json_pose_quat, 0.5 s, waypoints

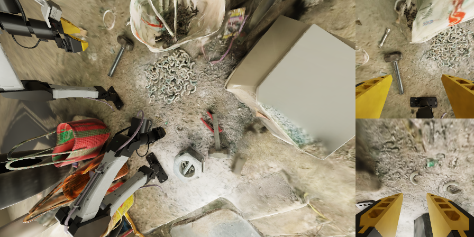R 190 -162 55, 0 -1 -100, 99 -17 0, 44. L 274 356 304, 49 1 -87, -1 -100 -1, 94. Camera 502 -281 573, -30 22 -93, 73 -58 -37
{"right": {"position": [0.190, -0.162, 0.055], "rotation": [0.003, 0.763, 0.646, -0.003], "gripper": 0.044}, "left": {"position": [0.274, 0.356, 0.304], "rotation": [0.005, -0.968, 0.004, -0.251], "gripper": 0.094}}

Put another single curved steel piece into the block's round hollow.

{"right": {"position": [0.183, -0.149, 0.009], "rotation": [0.003, 0.778, 0.629, -0.006], "gripper": 0.030}, "left": {"position": [0.275, 0.356, 0.305]}}
